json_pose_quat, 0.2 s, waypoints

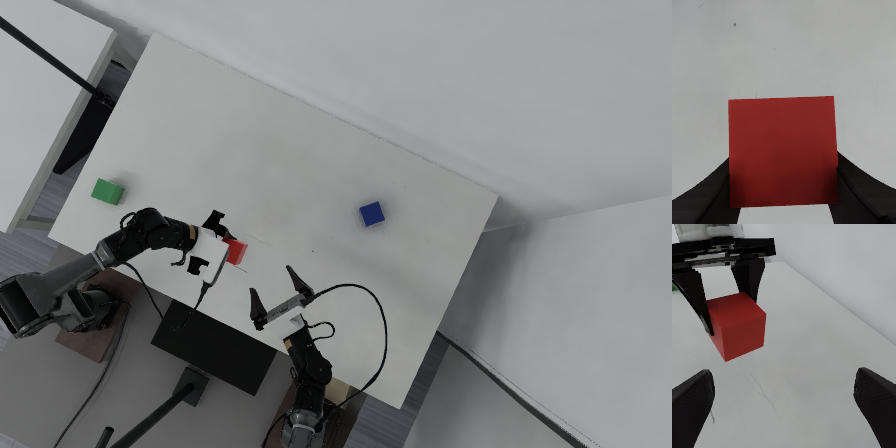R 261 -91 194, 56 76 -33, 83 -53 18, 89. L 280 46 150, 7 -45 -89, -100 -5 -5, 44. Camera 368 -199 1325, 6 4 -100, 44 -90 -1
{"right": {"position": [0.261, -0.091, 0.194], "rotation": [0.212, -0.690, -0.436, -0.537], "gripper": 0.089}, "left": {"position": [0.280, 0.046, 0.150], "rotation": [0.144, 0.702, -0.673, 0.184], "gripper": 0.044}}

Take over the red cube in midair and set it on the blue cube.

{"right": {"position": [0.256, -0.034, 0.193], "rotation": [0.316, -0.638, -0.513, -0.479]}, "left": {"position": [0.246, 0.075, 0.147], "rotation": [0.175, 0.675, -0.699, 0.158], "gripper": 0.033}}
